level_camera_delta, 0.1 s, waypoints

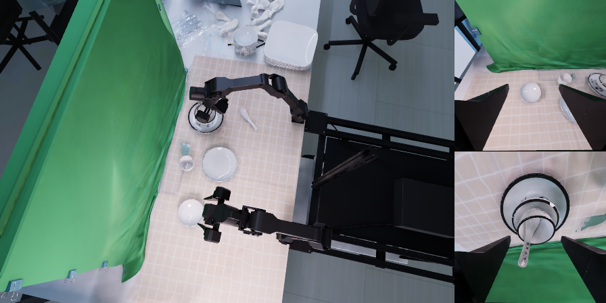R -106 1200 590, -28 95 12, -37 1 -93, 85. L -86 1007 80, -76 63 18, 23 0 97, 86. Camera 1322, 0 96 29, 100 0 0

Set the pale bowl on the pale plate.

R501491500501501499501 L500500500500500500501
